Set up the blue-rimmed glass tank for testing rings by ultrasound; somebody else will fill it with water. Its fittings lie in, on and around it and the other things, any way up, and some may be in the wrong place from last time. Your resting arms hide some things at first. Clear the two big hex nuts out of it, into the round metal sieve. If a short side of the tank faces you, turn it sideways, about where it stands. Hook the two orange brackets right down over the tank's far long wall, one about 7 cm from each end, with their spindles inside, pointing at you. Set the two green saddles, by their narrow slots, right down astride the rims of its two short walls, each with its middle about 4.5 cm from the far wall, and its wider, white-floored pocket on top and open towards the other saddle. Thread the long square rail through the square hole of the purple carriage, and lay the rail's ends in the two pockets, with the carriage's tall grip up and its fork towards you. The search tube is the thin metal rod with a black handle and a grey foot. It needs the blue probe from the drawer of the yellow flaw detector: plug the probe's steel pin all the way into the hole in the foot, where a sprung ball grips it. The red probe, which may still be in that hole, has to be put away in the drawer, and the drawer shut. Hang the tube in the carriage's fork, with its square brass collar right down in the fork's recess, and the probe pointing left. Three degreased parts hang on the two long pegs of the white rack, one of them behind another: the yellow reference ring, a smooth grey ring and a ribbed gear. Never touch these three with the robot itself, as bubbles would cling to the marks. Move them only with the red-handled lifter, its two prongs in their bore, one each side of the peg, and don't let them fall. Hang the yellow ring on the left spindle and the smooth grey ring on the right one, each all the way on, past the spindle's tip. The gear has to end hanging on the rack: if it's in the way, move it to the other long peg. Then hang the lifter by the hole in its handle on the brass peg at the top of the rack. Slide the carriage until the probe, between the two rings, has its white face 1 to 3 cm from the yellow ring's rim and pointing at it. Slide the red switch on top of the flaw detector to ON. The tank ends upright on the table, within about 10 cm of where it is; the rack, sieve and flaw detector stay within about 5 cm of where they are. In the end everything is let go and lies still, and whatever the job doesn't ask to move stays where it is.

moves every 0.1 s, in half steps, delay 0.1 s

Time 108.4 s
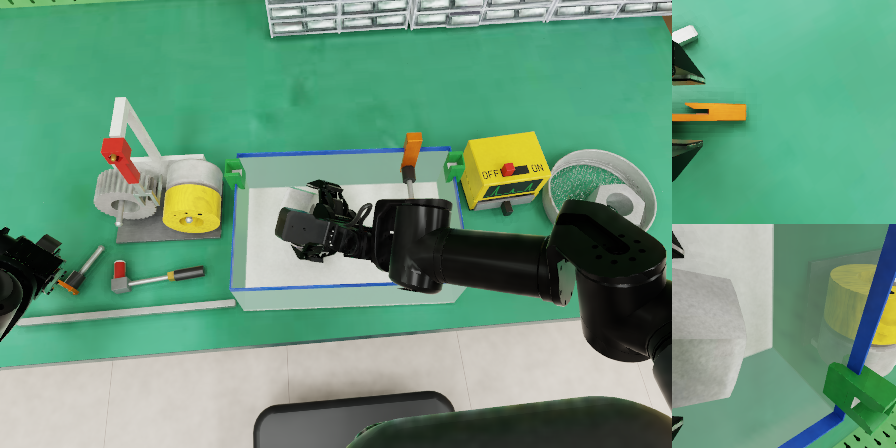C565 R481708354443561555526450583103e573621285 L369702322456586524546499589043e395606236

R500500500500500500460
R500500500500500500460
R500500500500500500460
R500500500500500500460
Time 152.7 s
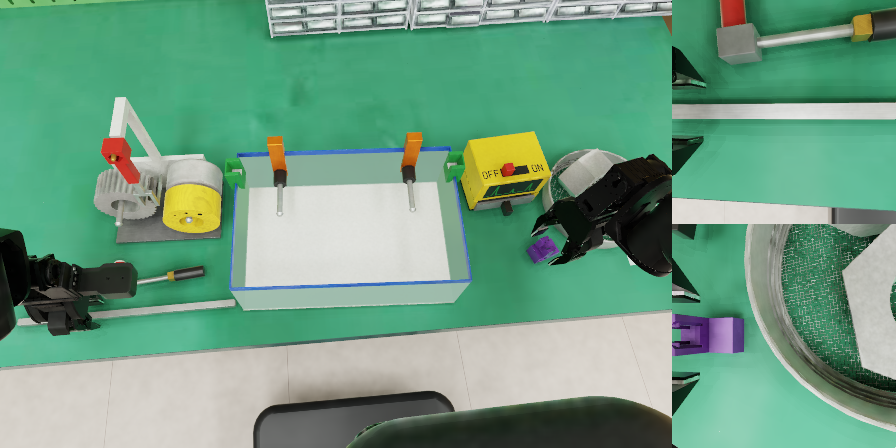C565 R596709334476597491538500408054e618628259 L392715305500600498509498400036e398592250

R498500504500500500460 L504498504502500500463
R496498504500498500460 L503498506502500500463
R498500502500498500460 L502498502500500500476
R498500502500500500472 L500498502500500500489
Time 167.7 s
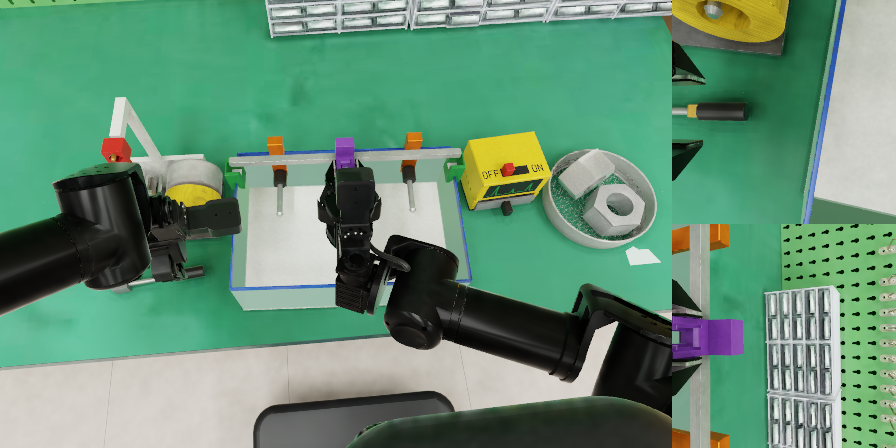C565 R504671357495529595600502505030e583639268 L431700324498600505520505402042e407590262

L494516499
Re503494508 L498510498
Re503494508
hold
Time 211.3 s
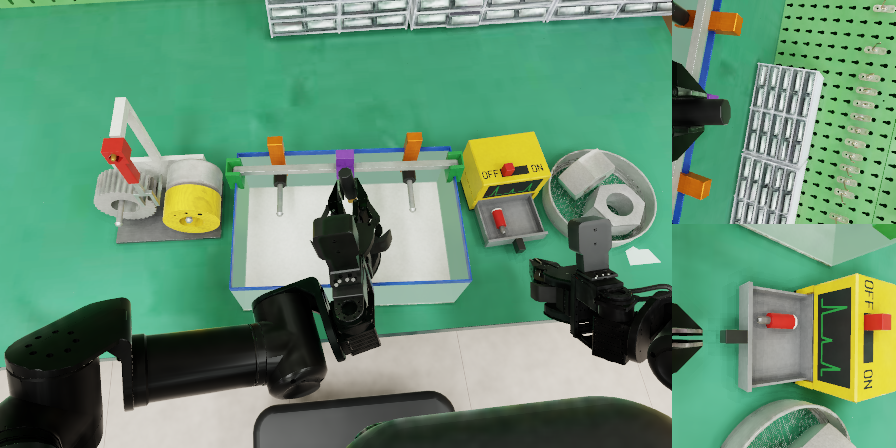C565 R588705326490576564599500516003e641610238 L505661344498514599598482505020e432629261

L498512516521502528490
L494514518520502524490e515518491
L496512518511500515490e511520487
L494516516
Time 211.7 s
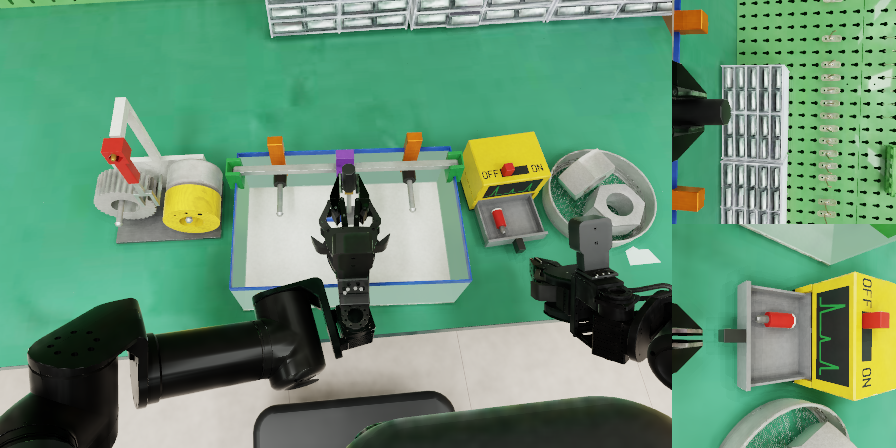C565 R588705325490577564599500515003e641610238 L505664347498501600600499502020e435631261

L499506514
L499506514
L501506514502500500490
L501506514
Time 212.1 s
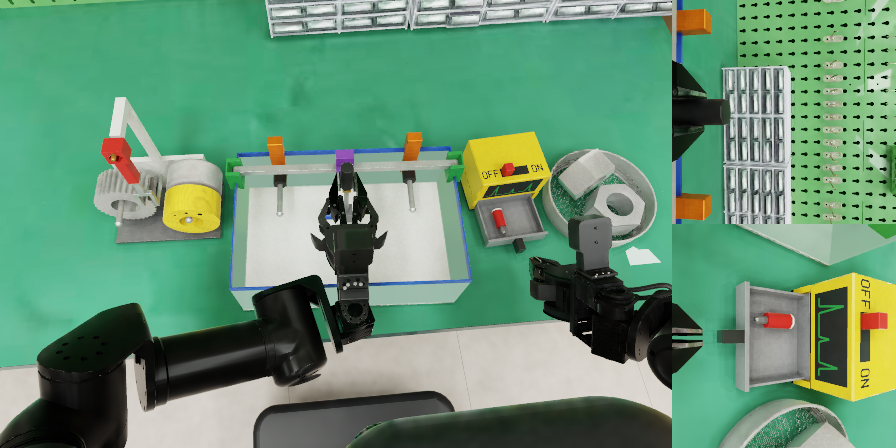C565 R588705326490576564599500515003e641611238 L505666349498501600600499502020e436633260

L499504512e507514491
L499500508e503512490
L496500504
hold
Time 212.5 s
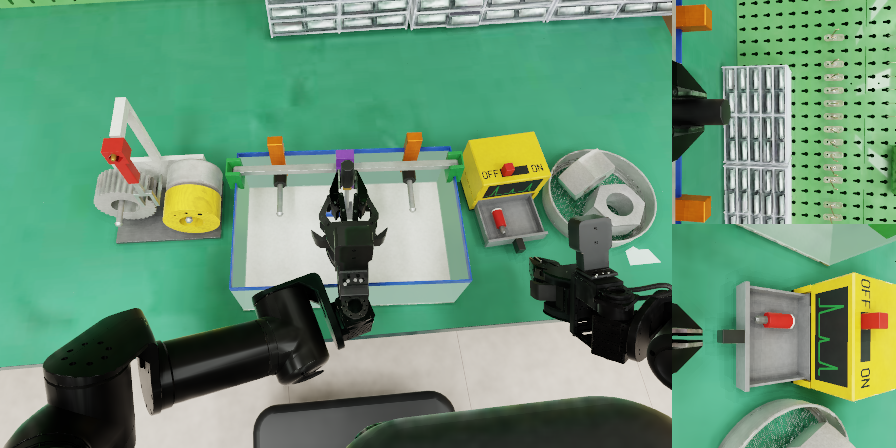C565 R588705326490576564599500515003e641611238 L505667350498500600600499502020e437634259

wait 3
L500498504498500500490
L500500504
L500496504496502500490
L499498510
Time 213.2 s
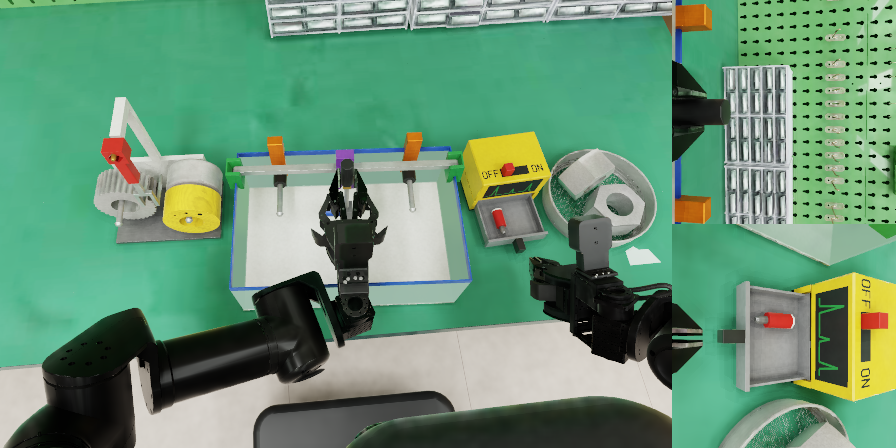C565 R588705326490576564599500515003e641611238 L505667351499502600600499501020e437634260

L498498518
L498502522
L502500522
L502502518
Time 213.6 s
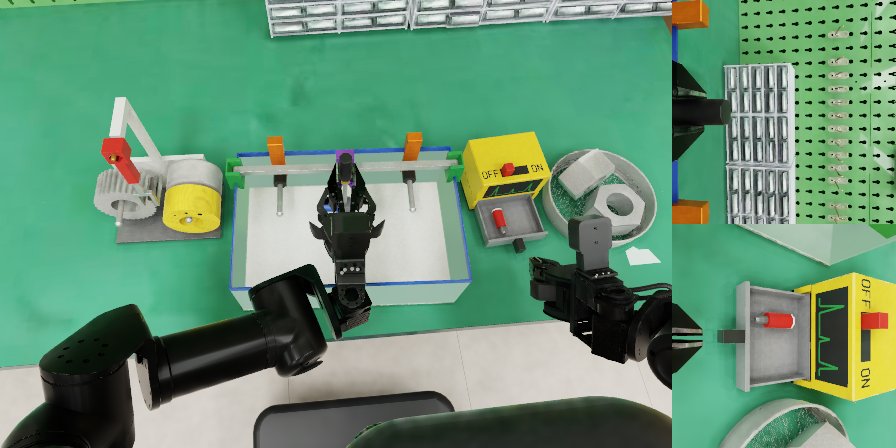C565 R588705326490576564599500515003e641611238 L504667355499503600600499501020e437633260

L501506514
L501512506
L502514500
L504516498
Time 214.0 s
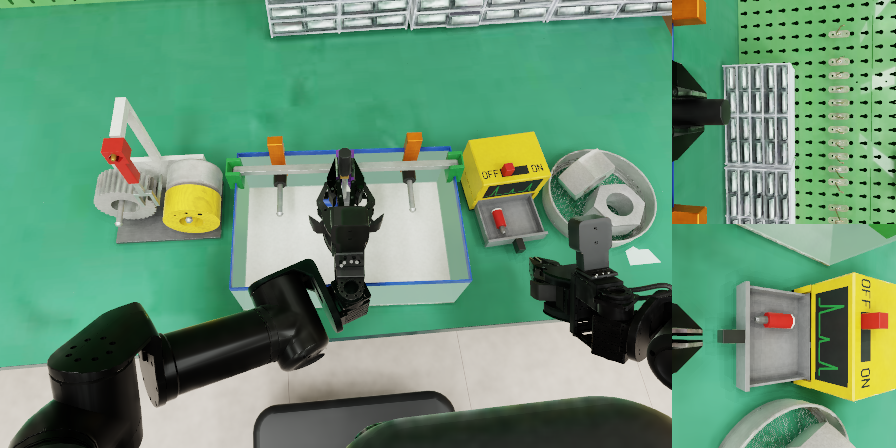C565 R588705326490576564599500515003e641611238 L504668356499502600600499501020e439634260

L504514500e507514489
L504516500e507514489
L500518500
L502510498
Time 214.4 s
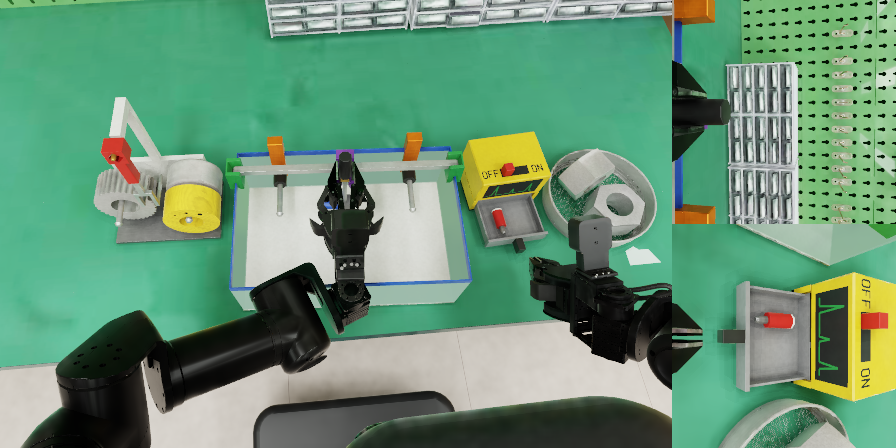C565 R588705326490576564599500515003e641611238 L504671356499502600600499501020e440636259

L502504498
hold
hold
hold
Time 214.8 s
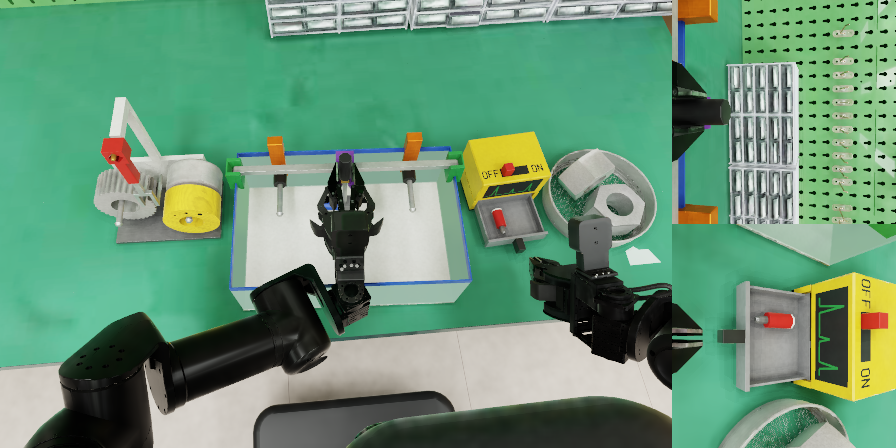C565 R588705326490576564599500515003e641611238 L504671356499502600600499501020e441636259

hold
hold
hold
hold
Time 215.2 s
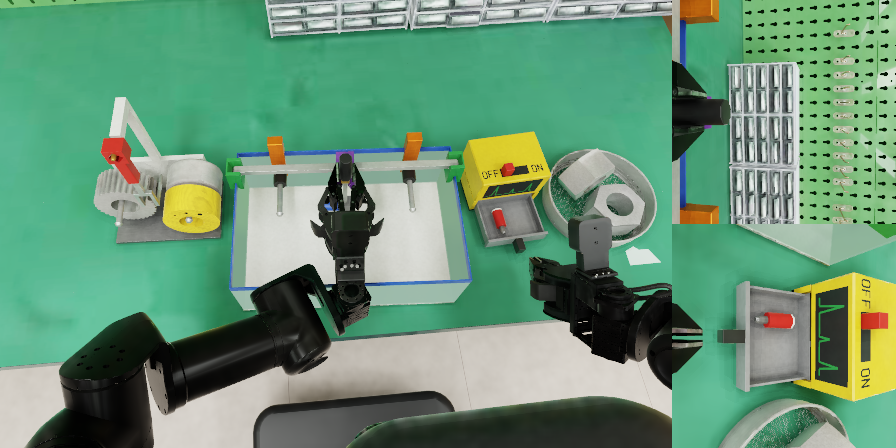C565 R588705326490576564599500515003e640611238 L504672356499503600600499501020e441636259

hold
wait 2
R497524510 L500500500500500498516
R496548520 L500500500500500498516
R491540533 L500500500500500500514
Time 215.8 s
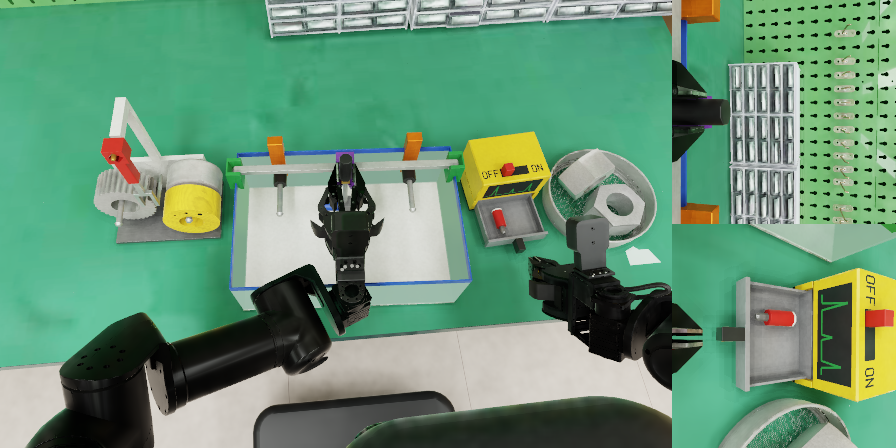C565 R588710327490576564599500515003e639614239 L505672356499503600600498501031e441636259

R489522545 L500498502500500500505
R488502555
R488496555
R490492559
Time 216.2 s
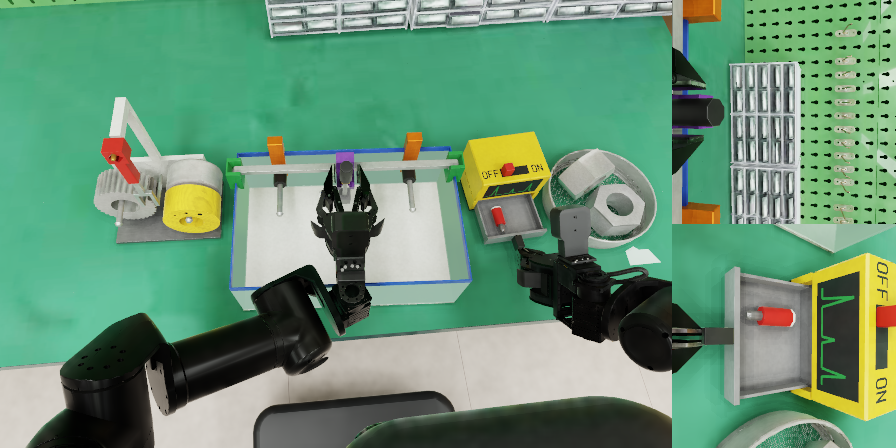C565 R586713336491577563599500515003e634620243 L504672356499503600600498501035e441636259

R490492555
R492492537
R493494531
R493496531
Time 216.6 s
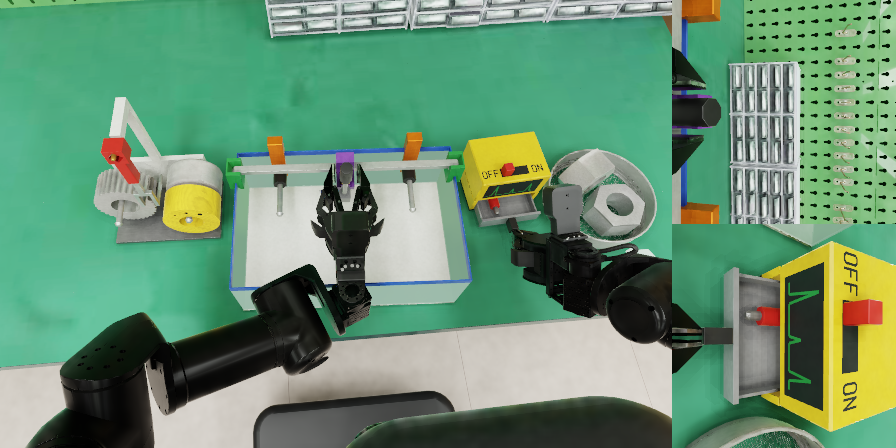C565 R585713344490577563599500515003e630623247 L504672356499503600600498501035e441636259

R493494531
R493494525
R496496520
R496496518
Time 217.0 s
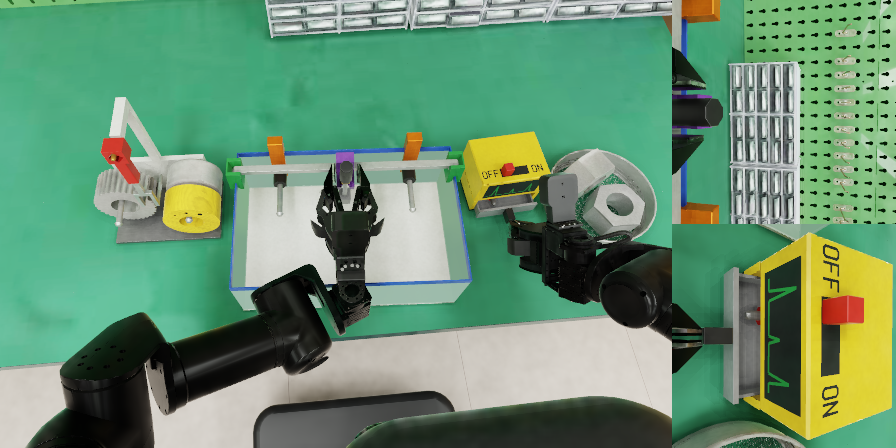C565 R585713348490577564599500515003e628624249 L504672356499503600600498501035e441636259

R497498514
R495498514
R494498516
R495496514
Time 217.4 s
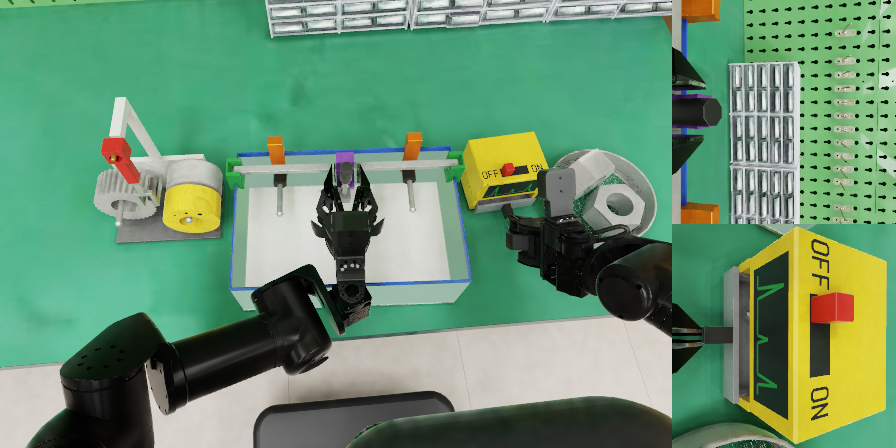C565 R584713351491577564599500515003e627625251 L505672356499503600600498501035e441636259

R497496508
R498496504
R498498502
R498498502
R498498502
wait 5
R501474490 L499500470
R504448478 L500498440
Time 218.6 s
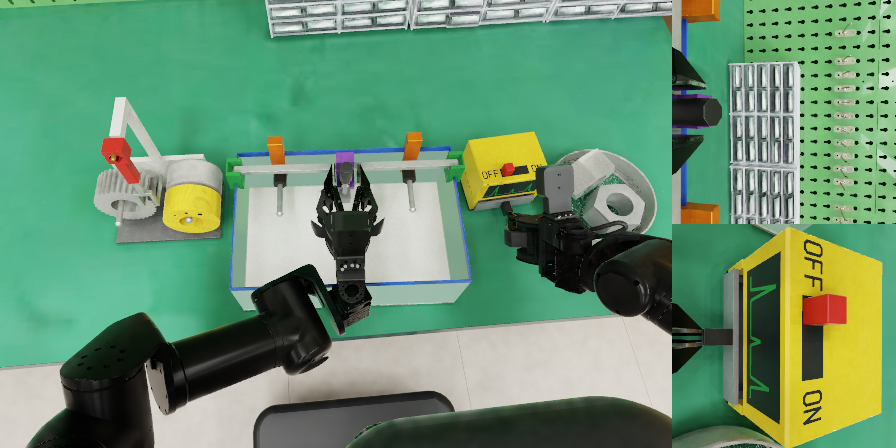C565 R583710351490576564599501515003e628624251 L504670355498502600600498502035e439636258

R508456479 L502506442
R505456492498500498530 L481504452494502499505
R496444504496500498530 L456496453492500497505
R496432516500500498520 L448496455492500497500e435492463
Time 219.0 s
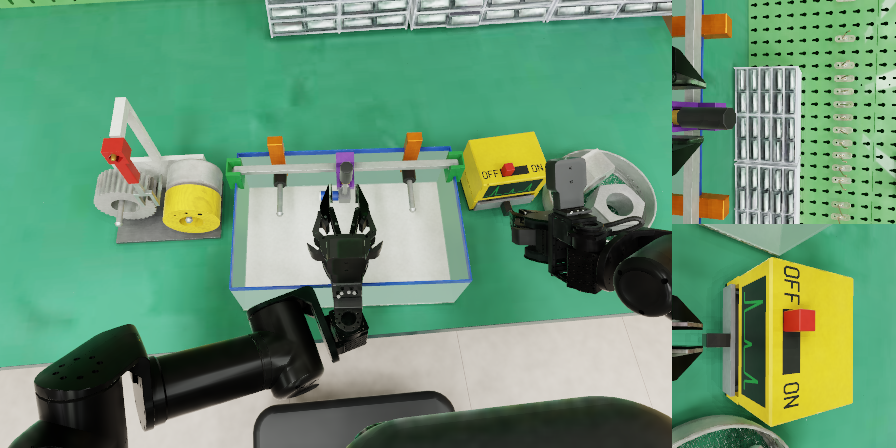C565 R583700349490577563599500515028e632619250 L500670344499505600600496502038e432635254

R494434523502500500505 L445494466490502495500e438488462
R491440525 L434494477489500493500
R491438529 L427488483488498495500
R494454521 L451490487492500497500
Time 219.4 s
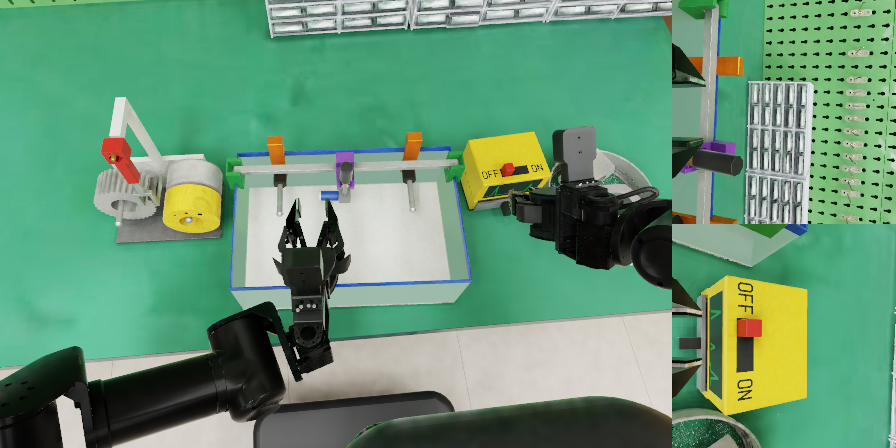C565 R581687354490577563599500515032e632616253 L488669338499513599600493502039e419631248

R492470523 L451488489494500495500
R487480527 L439490486490500495500
R487476533 L425488486490500495500
R492482523 L451488491494500497500
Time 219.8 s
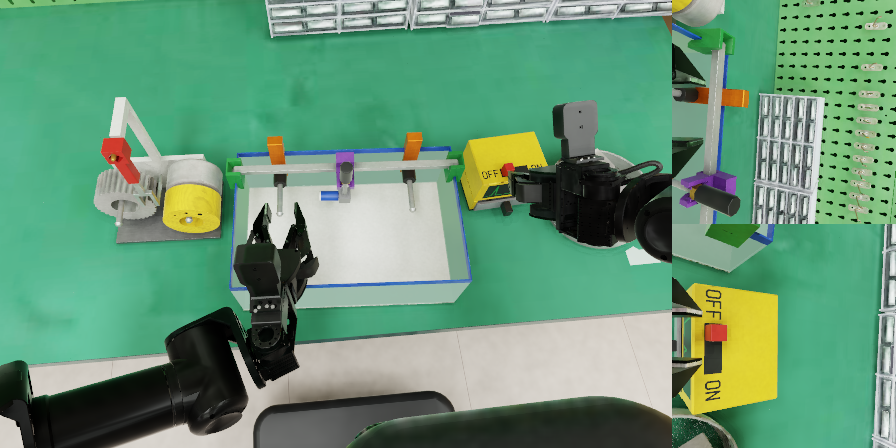C565 R579682360490577563599500516032e630615257 L476667336501520598599489501039e409625243

R496500518 L448490493492498499500
R496518516 L441488492490500497500
R494524516 L424484494490500499500e454458455
R495518510 L448488497494500499500e469472465
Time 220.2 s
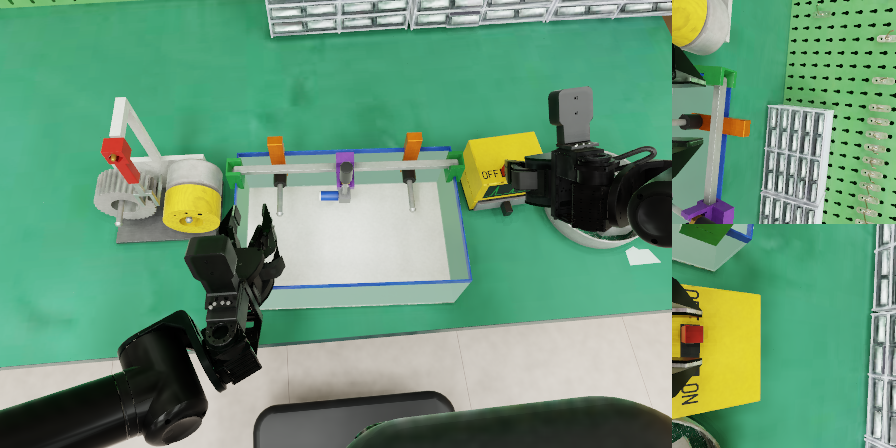C565 R578683364490576564599500515032e628616260 L465665334502526596599487502039e401617237

R497518510 L446488499492498501500
R499522512 L438492500488500501500
R497526514 L423482504490498503500
R497518510e483516504 L447486503494498503500
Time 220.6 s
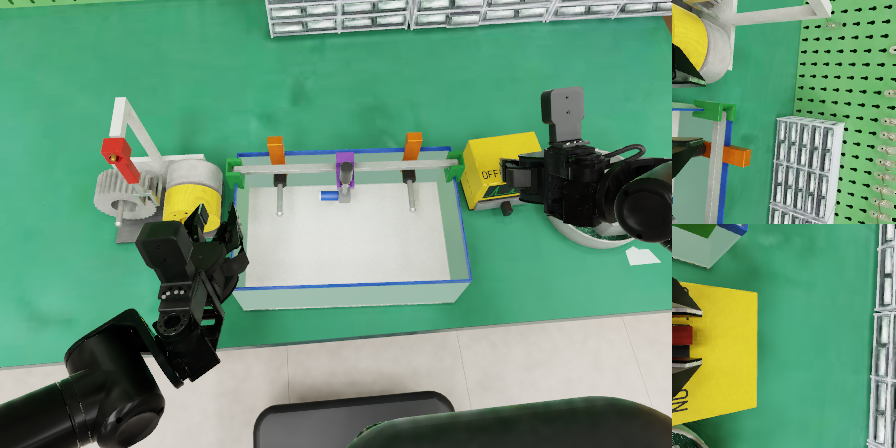C565 R578686367490576564599500515032e625618261 L452664334501534594599488503039e394609230

R498510502498500500484e490512499 L449484509494500503500
R500508496498500500484 L438488512489502505500
R503508494498500500489 L422480516491498507500
R501506494 L448484513495498506500
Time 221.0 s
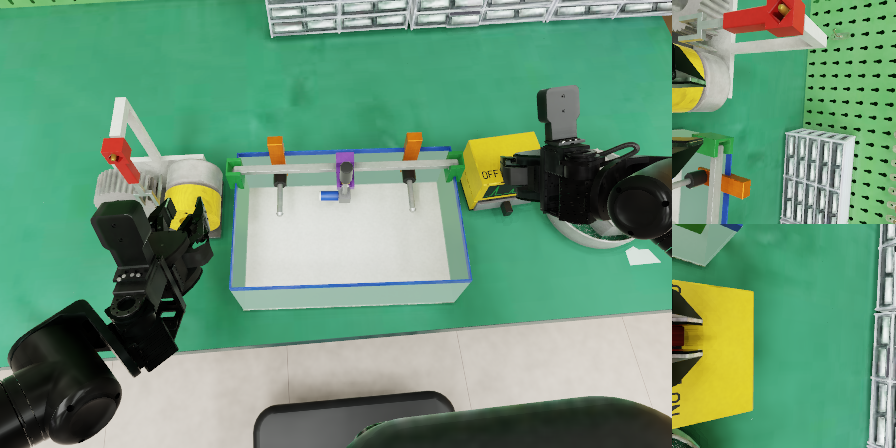C565 R577687368490576564599500516017e623619262 L441661336501541591599490503039e391601226

R508506497 L448486515493500507500
R514506497 L436490516489500507500
R518504500 L426480521493498507500
R520504500 L446484517493500507500
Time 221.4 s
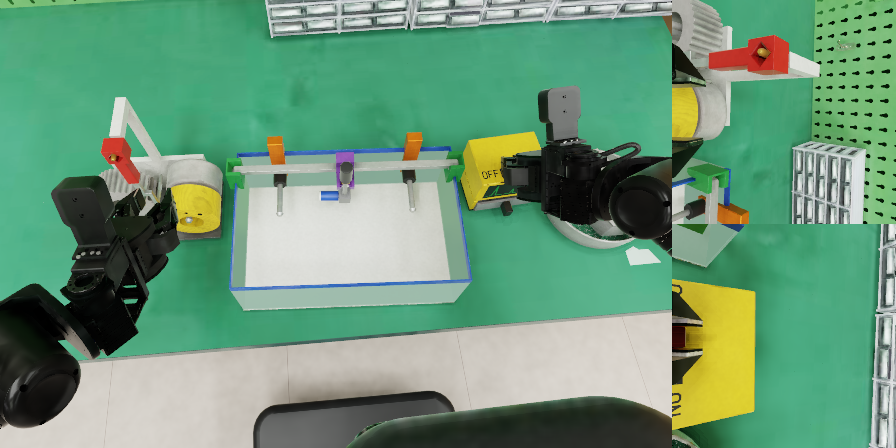C565 R578687368489576563599501516017e624619262 L430659339500546589600494503039e389596223

R520502500 L454488513493498505500
R520502500 L461490512496498504500
R520502500 L463492510497500506500
R518502500 L471494507498500504500
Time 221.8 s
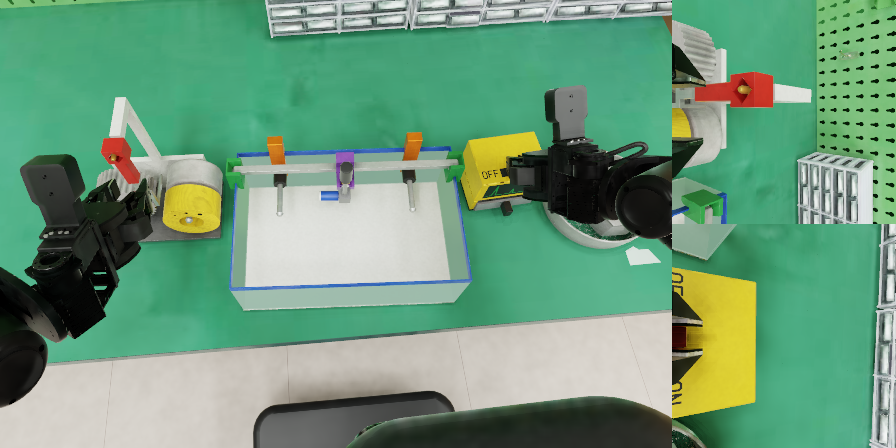C565 R581687368489577563599501516017e625619262 L423658341499550587600498503039e388593222

R514502499 L475494506498498502500
R512502499 L479496504498498502500
R516502502 L486498503
R522502502 L492500501
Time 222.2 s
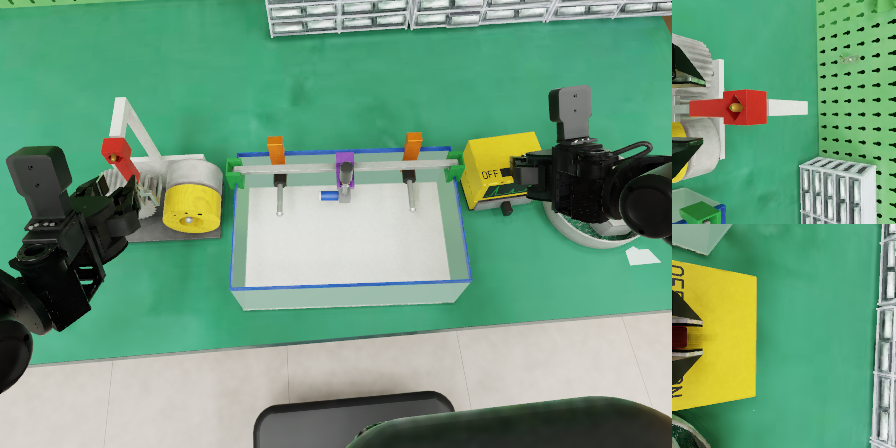C565 R582687368489577563599501516017e625618261 L420657342498551586600499503039e388592222

R524502502 L494502499
R520500502 L494502499
R514500501
R510500501
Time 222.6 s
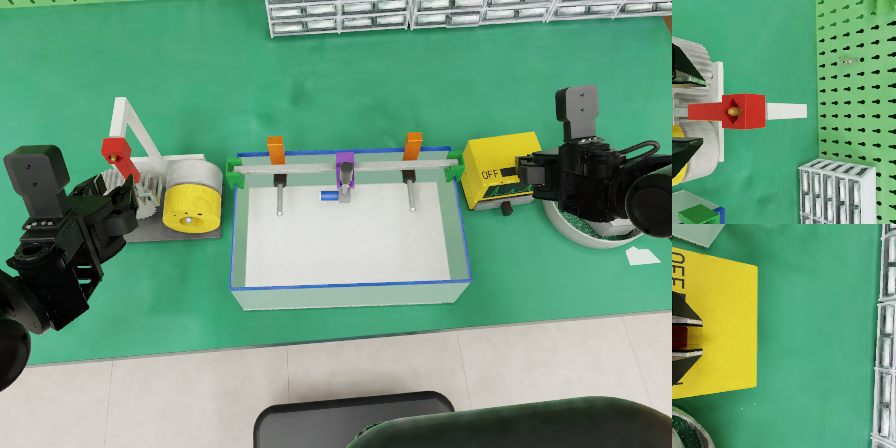C565 R584687368489577563599501516017e626618261 L420657342498551586600499504039e388592221

R508500501
R506500499
R506500499
R504500500
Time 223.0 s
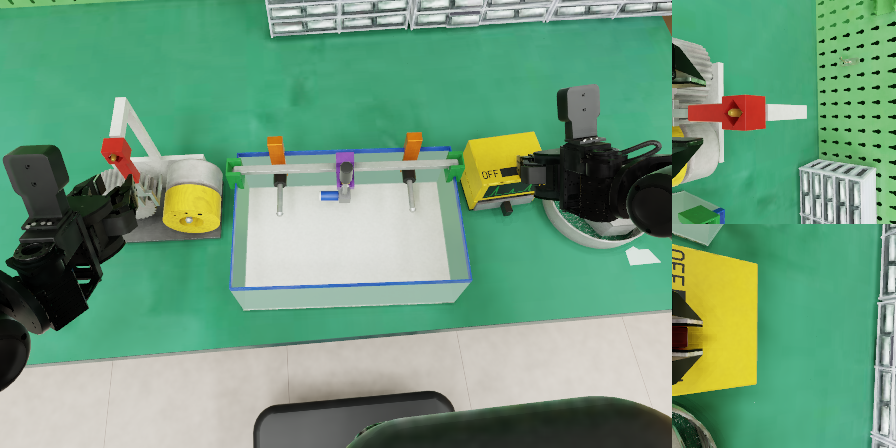C565 R585687368490577563599500516017e626617261 L419657342498551586600499504039e388592221

hold
hold
R502500500500500500516 L500516522
R502500500500500500516 L499530546
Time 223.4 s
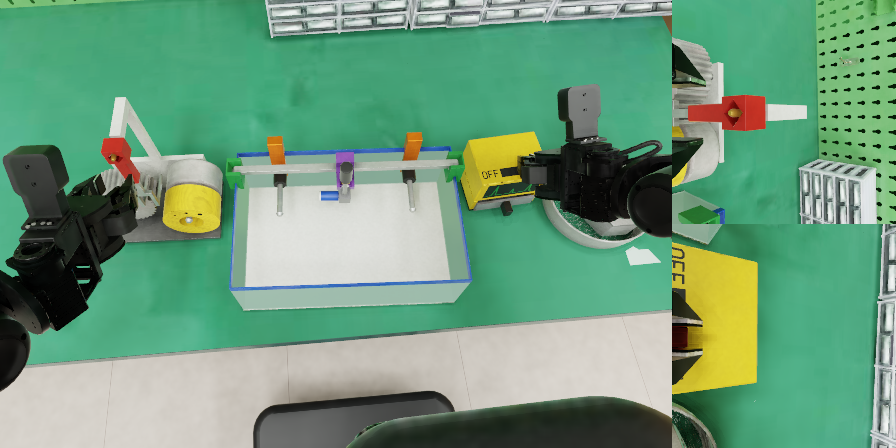C565 R585687368490577563599500516021e626617261 L418658343497551586600499504039e388593223

R500500500500500500511 L506530545500498500500
L503522534
L501518528
L501518528
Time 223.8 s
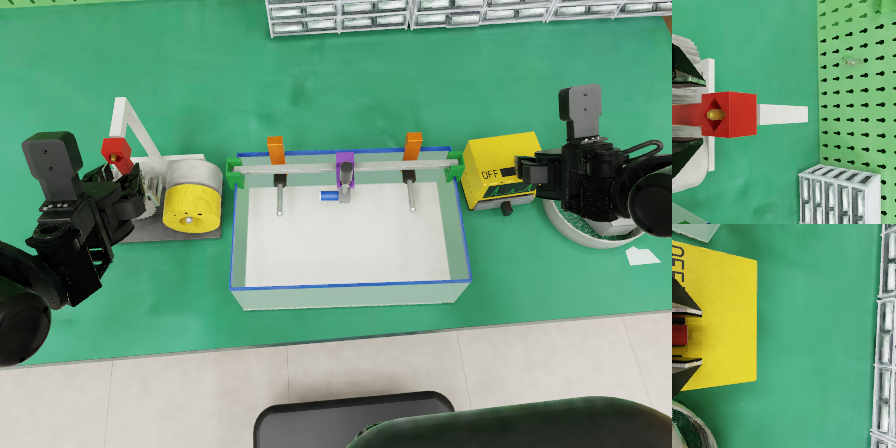C565 R586687368490577563599500515032e626617261 L418663351496551586600499505039e390598229

L504510517
L505502507
L504500502500500500460
L504500502500500500460
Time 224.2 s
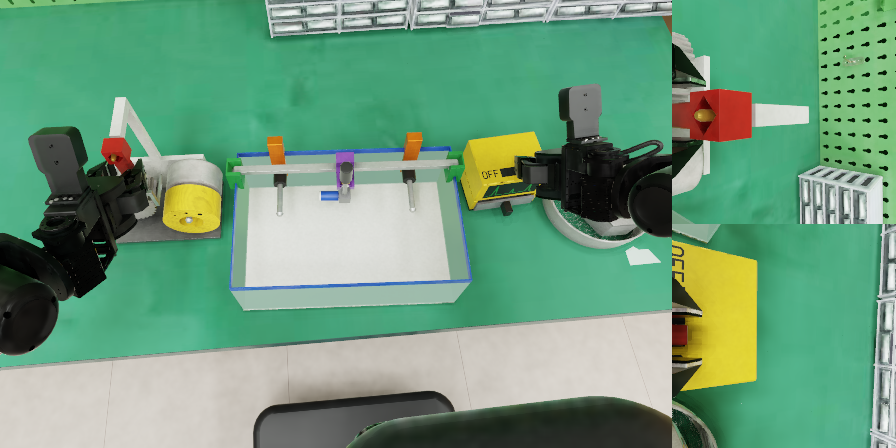C565 R586687368490577563599500515032e626617261 L418664353496551586600499505027e391599232

L504500502500502500473
L500500500500500500482
L502500500500500500482
L502500500500500500482
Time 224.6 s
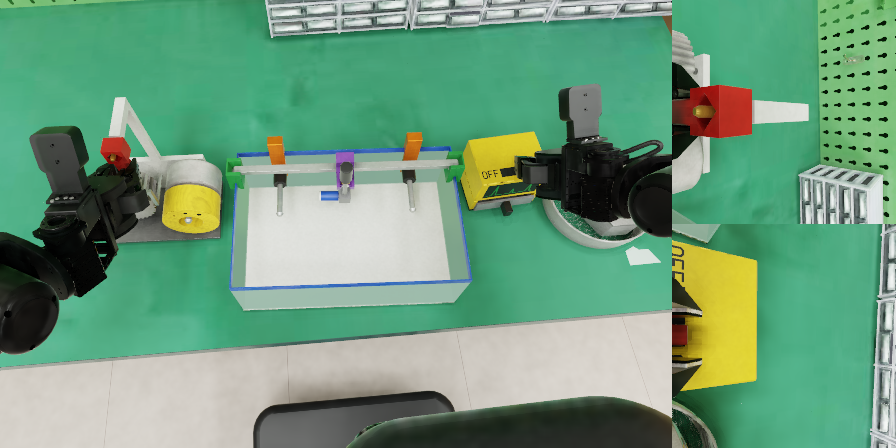C565 R586687368490577563599500515032e626617261 L419664353496551586600499505018e391599231

L503494492
L503490486
L503492472
L501496466
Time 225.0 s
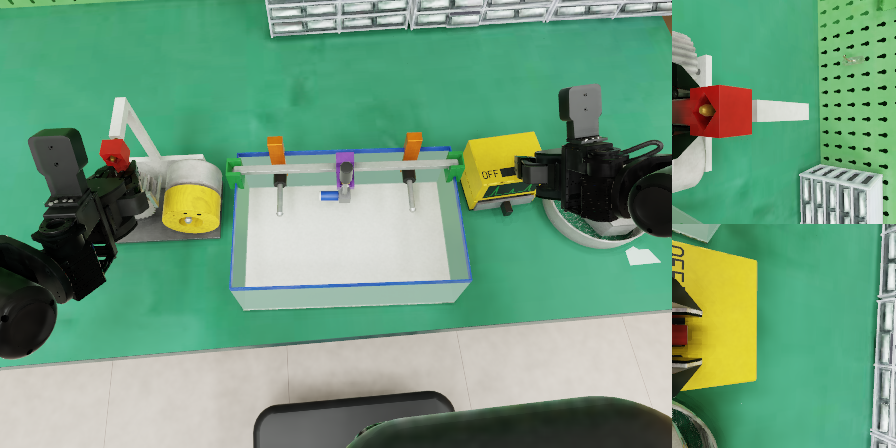C565 R586687368490577563599500515032e626617261 L419663350496551586600499505018e391598230

L501502466
L502500478
L504500482
L502498484
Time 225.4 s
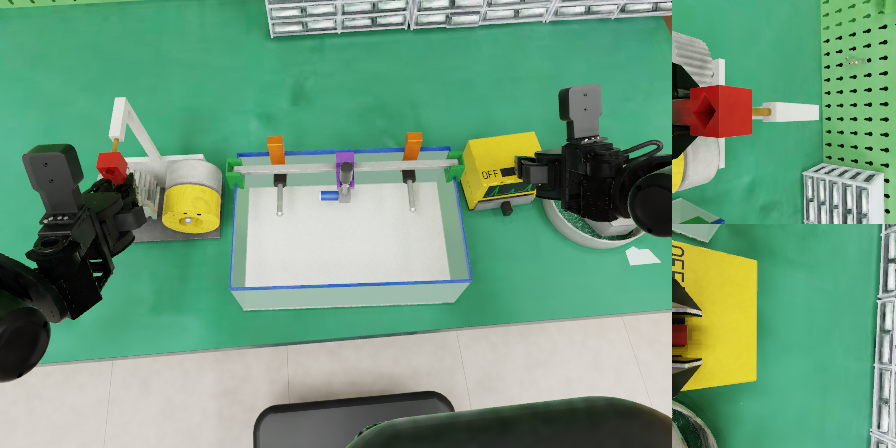C565 R586687368490577563599500515032e626617261 L419663345496551586600499505018e389596226

L502500482
L502500484
L502500484
L502500484
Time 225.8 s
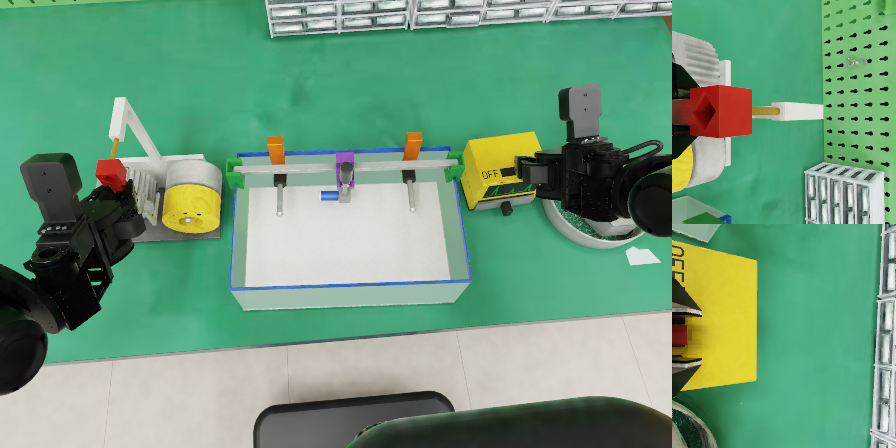C565 R586687368490577563599500515032e626617261 L419663342496551586600499505018e389595224

L501500488
L501500494
hold
hold
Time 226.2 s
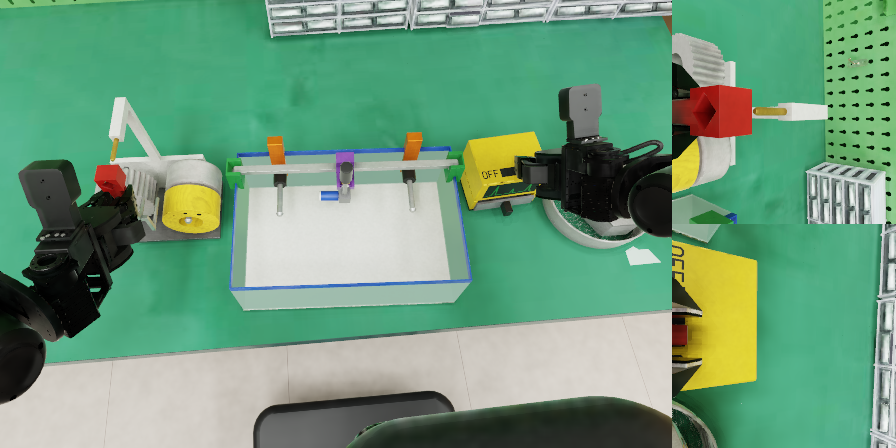C565 R586687368490577563599500515032e627617260 L419663341496551586600499505018e388594222

hold
R502478480 L503502474494494503490
R502454460 L505506448487486507490
R507464471 L510504461491492505490
R495468469498498498500 L520512460492494503490
R482460458496496498500 L524520446489488505490
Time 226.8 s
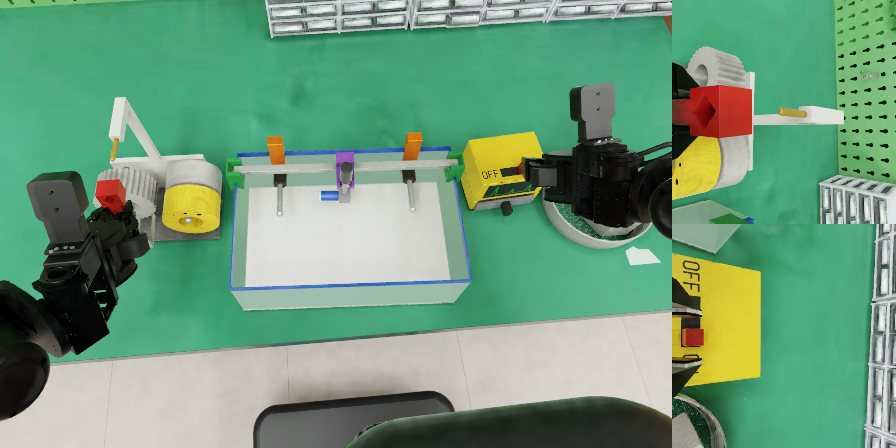C565 R585680362490577563599500516032e631613257 L420664332486556582599504514018e388593220

R480454462498494500500 L532522443487492505490
R480458460496494500500 L541524474500504498490
R474458455496494500500 L548526501511512493490
R470454459496494500500 L552536503509512491490
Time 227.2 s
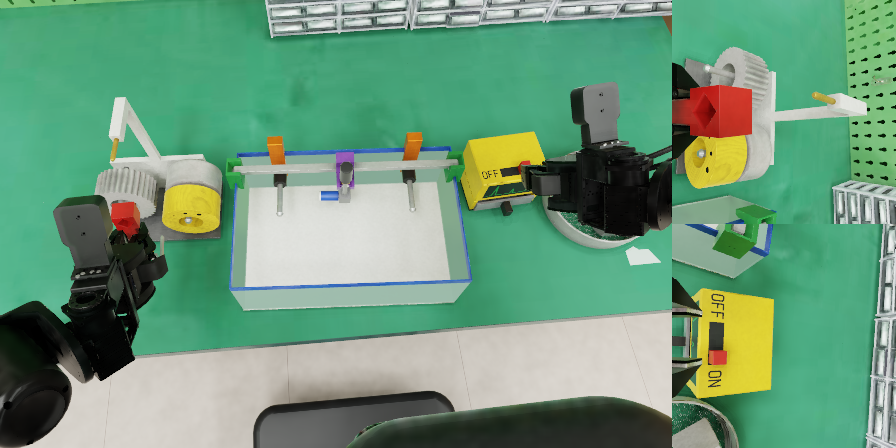C565 R580671353488579560598500520032e635609254 L428668327487556582599504513018e388595220

R472458459496494498500 L540530504507510493490
R473458467 L528522505507508495490
R479464472498496500500 L519516506506506497490
R482472476 L516514506504506498490
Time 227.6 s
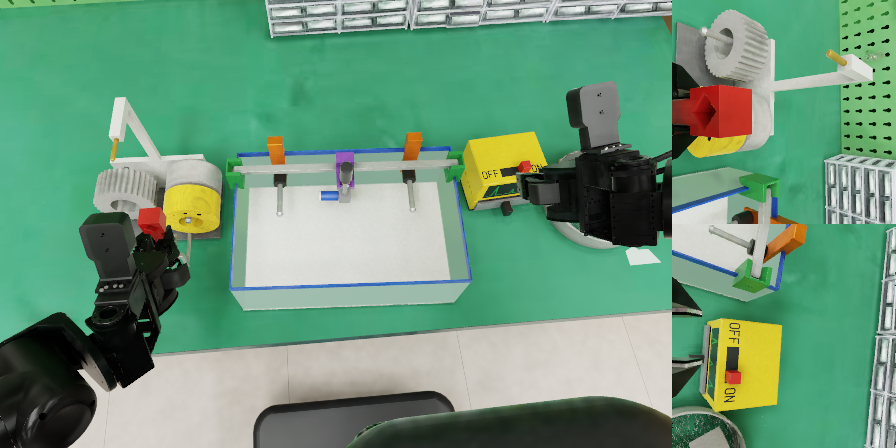C565 R574664345486581557597500523032e637606253 L434672328494552586600500507018e389599223

R491478487 L512508503
R491484489498498500500 L506504501
R493484489
R491484491
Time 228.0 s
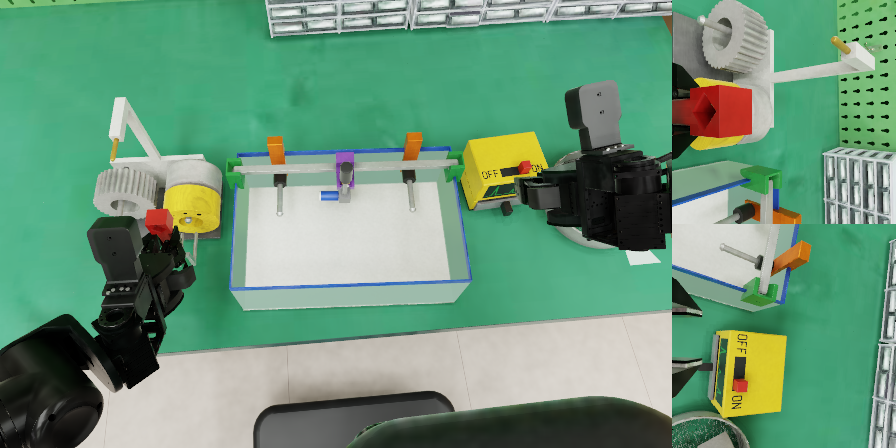C565 R572660342486582556597500524032e637605253 L436673328496551586600500505018e390600223

R493486491500498498500
R493488493
R493488493
R493488491500498500500
